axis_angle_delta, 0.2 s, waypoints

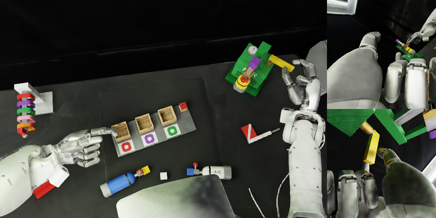R 533 -455 167, 91 42 0, -42 91 0, 31, tips -53 -74 199, -49 -113 199, -27 -76 100, -7 -79 93, 14 -82 85. L 385 144 230, -23 -86 46, 31 -52 -80, 57, tips -52 63 198, -51 130 199, -26 77 98, -6 78 94, 16 80 88. Camera 170 25 1028, 32 -6 -94, -18 -98 0

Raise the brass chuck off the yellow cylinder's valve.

right position: -0.7 -0.4 0.8; rotation: 0.29 0.66 -0.69 0.2; gripper: 3.4; thumb: 0.0 0.0 0.0; index: 0.0 0.0 0.0
left position: 0.0 0.0 0.0; rotation: 0.79 -0.45 0.41 0.1; gripper: 5.9; thumb: 0.0 0.0 0.0; index: 0.0 -0.1 0.0
